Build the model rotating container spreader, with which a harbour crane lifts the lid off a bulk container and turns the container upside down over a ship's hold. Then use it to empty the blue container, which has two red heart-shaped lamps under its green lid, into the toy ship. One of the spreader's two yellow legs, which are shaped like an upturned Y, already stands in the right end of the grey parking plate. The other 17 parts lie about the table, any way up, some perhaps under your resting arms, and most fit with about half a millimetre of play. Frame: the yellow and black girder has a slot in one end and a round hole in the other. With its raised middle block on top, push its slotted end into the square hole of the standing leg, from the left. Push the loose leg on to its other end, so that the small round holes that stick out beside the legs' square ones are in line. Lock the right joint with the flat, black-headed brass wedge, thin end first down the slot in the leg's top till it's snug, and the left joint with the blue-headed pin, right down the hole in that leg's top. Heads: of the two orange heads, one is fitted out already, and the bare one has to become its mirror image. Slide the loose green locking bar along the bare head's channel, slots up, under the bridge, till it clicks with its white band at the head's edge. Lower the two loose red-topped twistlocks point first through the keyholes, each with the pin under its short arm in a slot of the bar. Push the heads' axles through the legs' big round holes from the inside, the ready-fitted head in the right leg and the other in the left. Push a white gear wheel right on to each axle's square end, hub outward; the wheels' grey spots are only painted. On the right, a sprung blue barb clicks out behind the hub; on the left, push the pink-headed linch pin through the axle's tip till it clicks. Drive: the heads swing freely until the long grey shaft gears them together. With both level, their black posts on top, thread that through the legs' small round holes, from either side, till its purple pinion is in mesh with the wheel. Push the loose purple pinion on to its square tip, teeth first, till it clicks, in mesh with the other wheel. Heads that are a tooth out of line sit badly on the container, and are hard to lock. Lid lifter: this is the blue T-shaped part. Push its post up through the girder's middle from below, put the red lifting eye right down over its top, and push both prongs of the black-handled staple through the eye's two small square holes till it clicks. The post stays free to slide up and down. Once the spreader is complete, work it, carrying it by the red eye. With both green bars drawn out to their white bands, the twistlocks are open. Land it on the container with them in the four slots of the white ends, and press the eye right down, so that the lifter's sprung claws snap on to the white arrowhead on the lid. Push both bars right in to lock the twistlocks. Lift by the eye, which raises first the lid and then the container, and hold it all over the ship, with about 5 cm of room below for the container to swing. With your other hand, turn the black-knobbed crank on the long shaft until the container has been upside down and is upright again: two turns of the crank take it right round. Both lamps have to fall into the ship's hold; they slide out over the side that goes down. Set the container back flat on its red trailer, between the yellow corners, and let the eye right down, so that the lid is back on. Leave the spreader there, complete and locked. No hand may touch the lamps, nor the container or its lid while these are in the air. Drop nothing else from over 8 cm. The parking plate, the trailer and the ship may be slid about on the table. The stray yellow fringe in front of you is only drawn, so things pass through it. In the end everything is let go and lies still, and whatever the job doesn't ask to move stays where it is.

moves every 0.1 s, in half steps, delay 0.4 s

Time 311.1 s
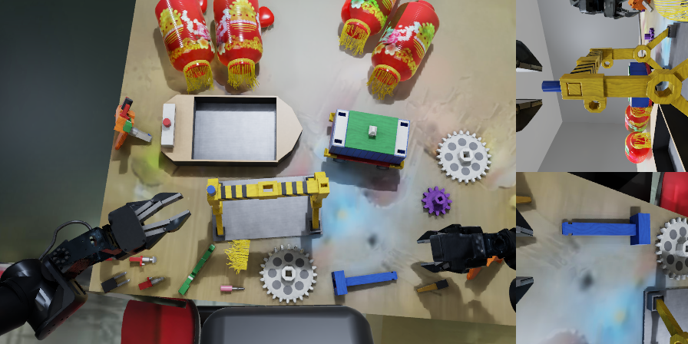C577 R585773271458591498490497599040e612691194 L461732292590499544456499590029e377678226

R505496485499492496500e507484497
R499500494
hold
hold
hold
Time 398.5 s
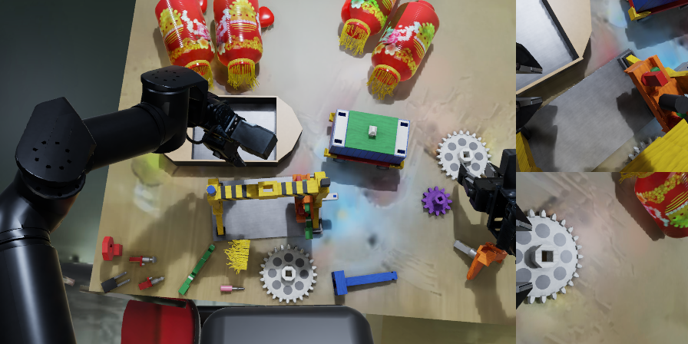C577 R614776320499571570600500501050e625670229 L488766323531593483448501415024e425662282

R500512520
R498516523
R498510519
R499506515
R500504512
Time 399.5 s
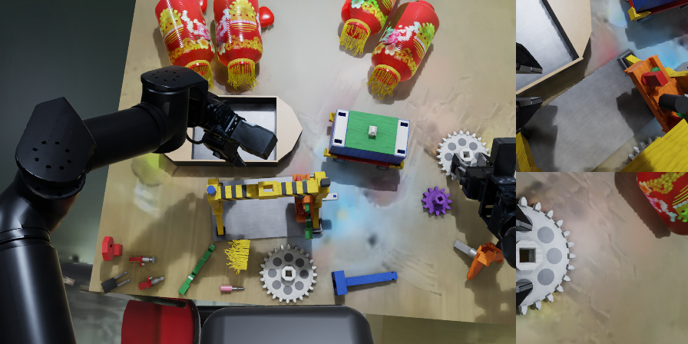C577 R614784328499571570600500501050e618678235 L488766323531593483448501415024e425662282

R498502500500498500471
R498502500500500498471
R498502500500500498471
R498490498
R498480498
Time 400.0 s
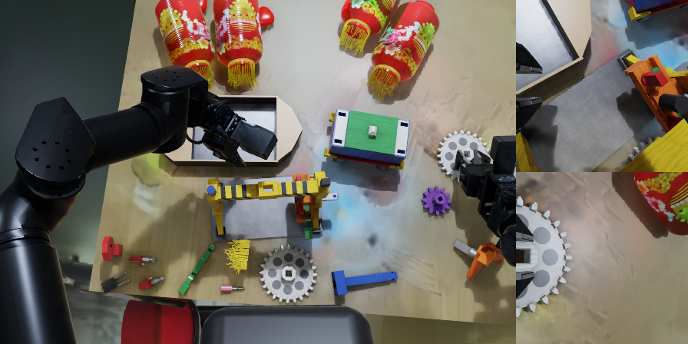C577 R614784330499570571600500501030e618679236 L488766323531593483448501415024e425662282

R500470502
R503466504
R503464504
R503472506
R503472506
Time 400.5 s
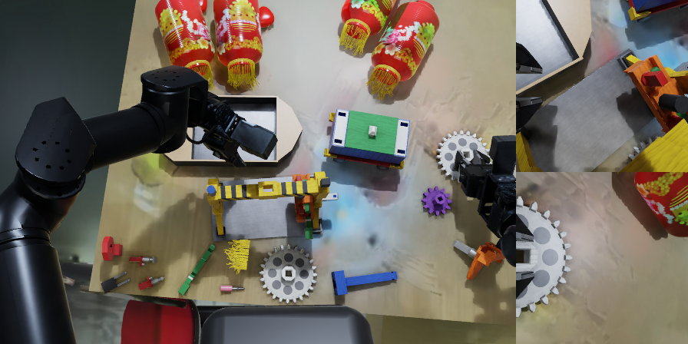C577 R613782329499571571600500501030e619678235 L488766323531593483448501415024e425662282

R501470504
R503464506
R501470506
R501482506
R501492504
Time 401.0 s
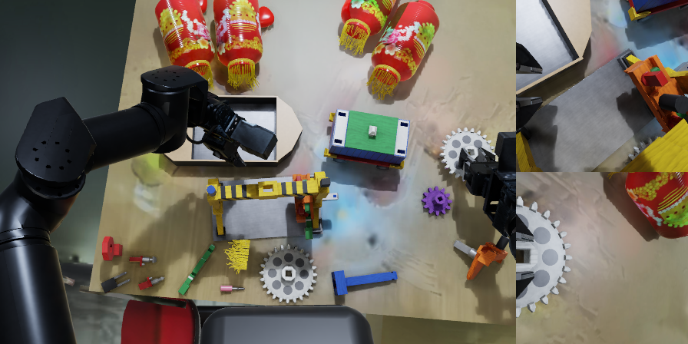C577 R614776329499571570600500501030e622673234 L488766323531593483448501415024e425662282

R503496504
R503496504
hold
hold
hold
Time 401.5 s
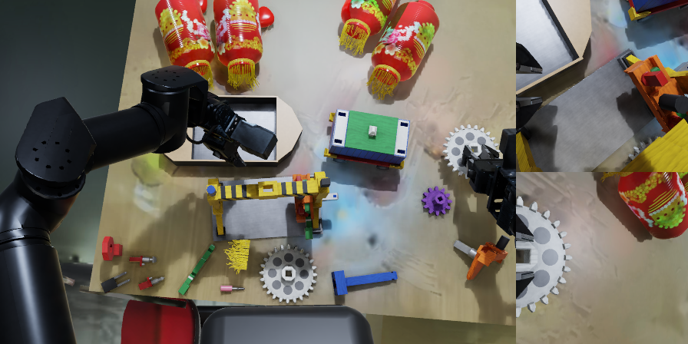C577 R614772329499571571600500501030e623670232 L488766323531593483448501415024e425662282

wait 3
R498488500 L492490502500500502531
R496476501 L485480505501500504531
R494468503500500502490 L479474508503500504521
R494470503 L479476508503500504505
R491472504500498502490 L477482508501500504500
R485474505501496504490 L473486509501498506500
R481474506 L469486510503498506500
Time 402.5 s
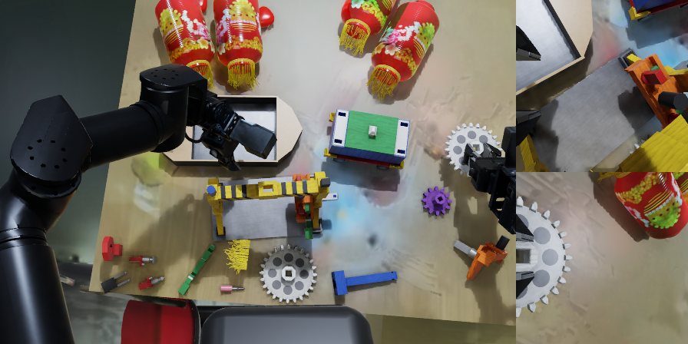C577 R614769329499571571600500501030e624668232 L486764324530594483448501415052e424660282

R481476506499496504490 L469486508503500506500
R481476506499496504490 L469486510
R483472507501496504490 L469486508501498506500
R481474506 L469486508501498506500
R485476505501498504490 L473486507
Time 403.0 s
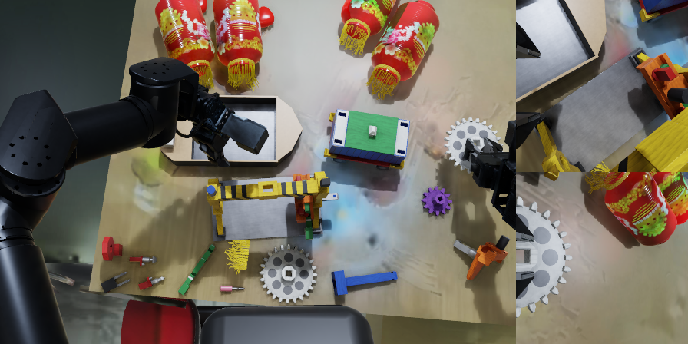C577 R611763330496571570600502503030e626665230 L481760325526595484448500415055e421656282

R480478504501496504490 L471488510503500506500
R478480504499496504490 L471488508503500506500
R474480505499496506490 L471488508501500506500
R475478507501496506490 L467488508501498506500
R476478505501496506490 L469488510503498506500
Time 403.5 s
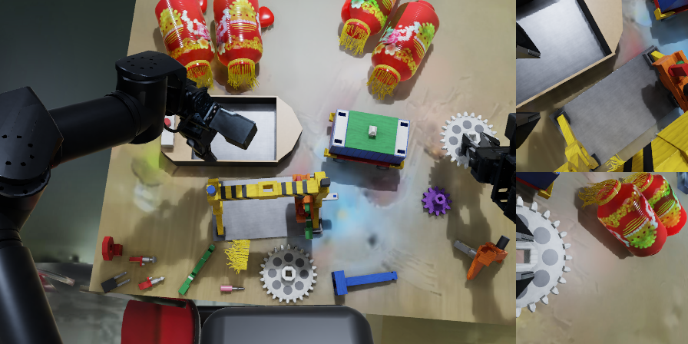C577 R607757331492571570600505505030e627662230 L474757327523596486449499414055e418653282

R476478505499496506490 L469488508503498506500
R476478505499496504490 L469488508
R479480506501496504490 L471490508501500504500
R476484505501496506490 L471490508501498506500
R474486503499496506490 L471488508501498506500
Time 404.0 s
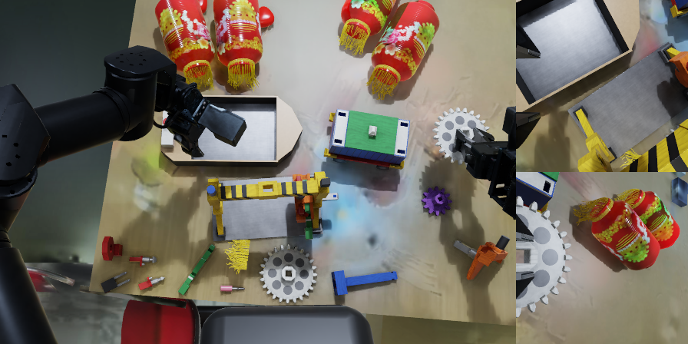C577 R602753332487571569599510508030e628660229 L468754329519597487449499414055e415650281

R472484503499494506490 L469488506501498506500
R471482506499494506490 L467488506501500506500
R473482505499496506490 L469488506501500506500
R471482506501496506490 L469488508503498506500
R470484504502496508490 L469488506
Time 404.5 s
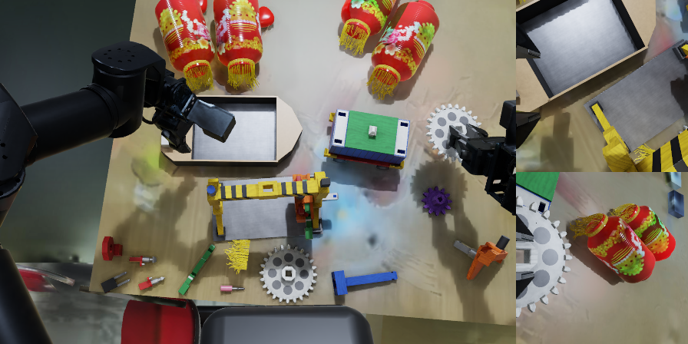C577 R596749333481571568598515512030e628659230 L461752330515598489450497413055e413647280

R472486503499496506490 L473490505501498504500
R472488503499496506490 L473490505501498506500
R468486504500494508490 L471490506501500506500
R467488500500494508490 L466488505501500506500
R468486502500496508490 L467488506501498506500
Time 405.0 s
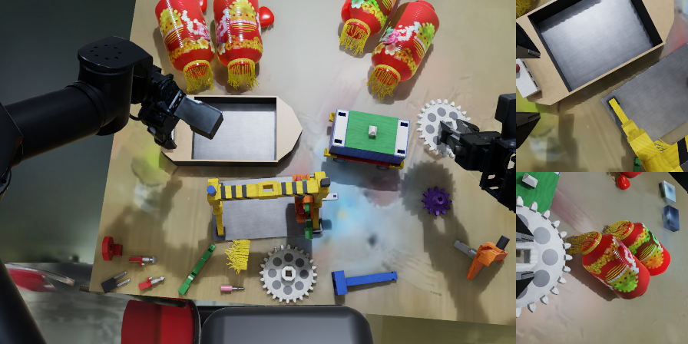C577 R590745334475570567597520515030e628659230 L454749332511599490451497413055e410644279

R468486502500496508490 L469488506
R468486502500494508490 L469490506503498506500
R468486502500494508490 L466490505503498506500
R470488502500496508490 L474490503
R469490500500496508490 L472488503501498504500
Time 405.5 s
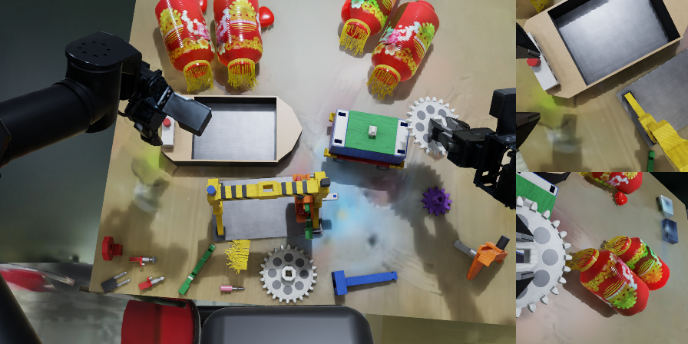C577 R584742334469569566595526517030e628658231 L448747333507599491451495413055e408642278

R469490498498496509490 L470488504501498506500
R469490498498496509490 L468488504501498506500
R469488500500496508490 L468488504501498506500
R469490500500496510490 L468488504
R467490498500494510490 L468488504501498504500
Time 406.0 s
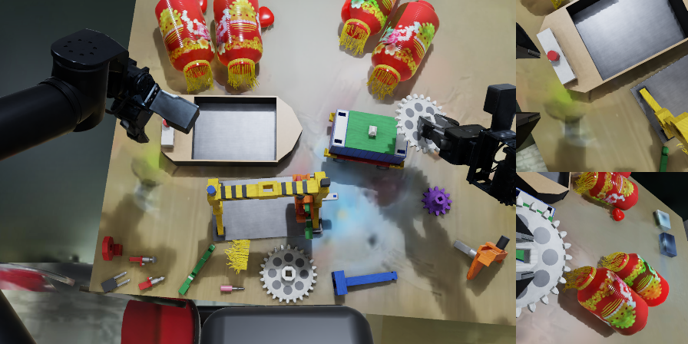C577 R577739334462567564592533520030e627659232 L441744334503600492453495412055e405640277

R469490500498496509490 L466490503501498506500
R471490499498496509490 L470490504501498506500
R473490499500496508490 L472490501
R475492497500496508490 L470488502501498504500
R473492495498496511490 L466488503501498506500
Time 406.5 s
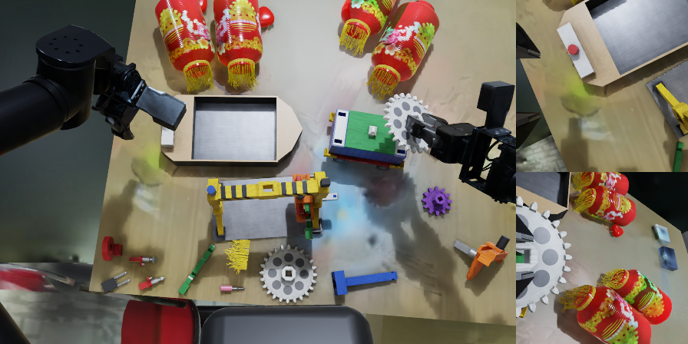C577 R571737334455565561589540523030e627659233 L434742335499600493454493411055e403638275

R471492496498498511490 L468488502501498506500
R473494495498498511490 L469488500501498506500
R473494495498496511490 L467488500
R473496495498496509490 L467488500501498504500
R476498494500498508490 L472490501501496506500
